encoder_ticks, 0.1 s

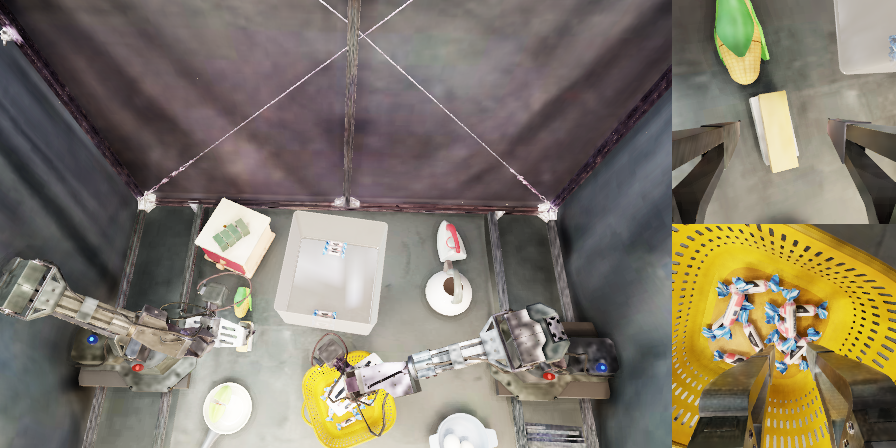R joints 13 22 5 -5 59 59, -87 -25 68, 6 9 -99, 72 -69 -2, 24. L joints -14 -32 65 38 49 -116, 44 263 86, 36 -32 -87, -21 -94 26, 62. Camera -220 12 1243, 43 1 -90, 2 -100 0
2197,2295,2099,1996,2715,2718,24,1894,1687,2791,2479,2610,723,62

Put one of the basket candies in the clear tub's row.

2195,2298,2103,1993,2716,2720,24,1894,1687,2791,2479,2610,723,62
